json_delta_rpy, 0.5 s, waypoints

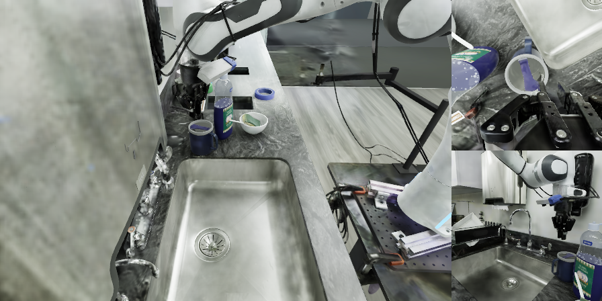R 703 -231 332, 4 -4 -100, 52 85 -1, 23. Camera 583 483 736, 2 -78 -62, -100 -3 0

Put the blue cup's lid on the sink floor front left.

{"arm": {"position": {"x": 6.6, "y": 0.5, "z": -74.5}, "rotation": {"roll": 0.1, "pitch": -1.3, "yaw": 7.3}}}
